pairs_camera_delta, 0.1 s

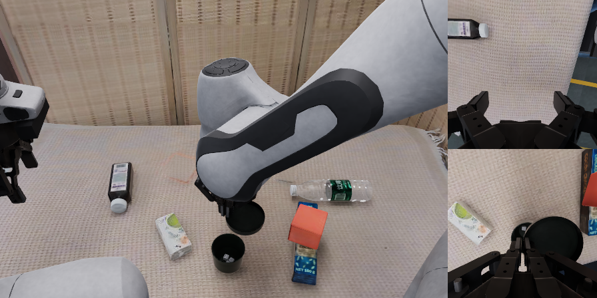R 5 125 694, 1 74 67, 96 19 -22, 4. L -376 61 626, 0 75 66, 18 65 -74, 85. Camera 725, 0 -75 -66

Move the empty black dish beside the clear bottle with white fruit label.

R: position x=-50 y=+8 z=+5 rotation rx=-0.9 ry=+4.6 rz=+4.7 grip=-4 | L: position x=+0 y=+0 z=+0
